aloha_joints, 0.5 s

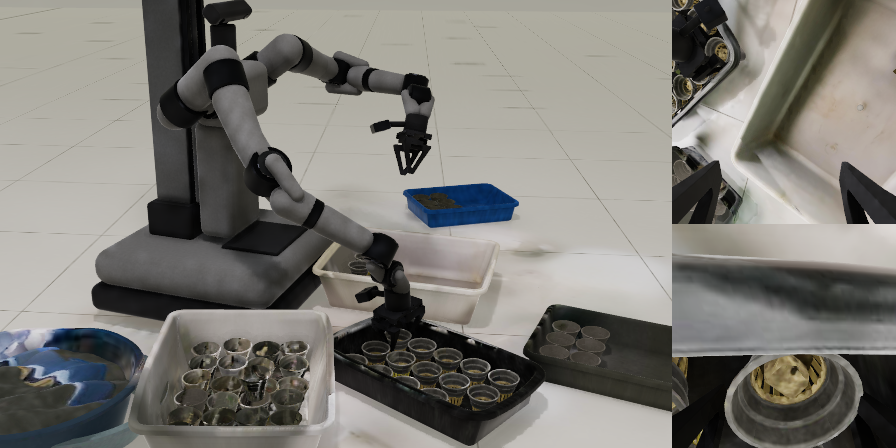R joints -37 20 -50 -52 -70 -40 -42, 475 -138 47, 5 10 -99, 36 93 12, 67. L joints -34 66 -28 -118 -4 -32 -80, 404 142 362, -5 -40 -92, -50 81 -33, 67. Camera 890 -1644 893, -33 88 -34, 94 35 0
[-0.596, 1.154, -0.482, -2.065, -0.064, -0.552, -1.404, 0.75, -0.644, 0.354, -0.873, -0.899, -1.228, -0.703, -0.725, 0.75]

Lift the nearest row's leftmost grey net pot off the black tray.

[-0.422, 1.107, -0.516, -1.877, 0.243, -0.429, -1.283, 0.76, -0.634, 0.320, -0.852, -0.860, -1.262, -0.718, -0.709, 0.75]
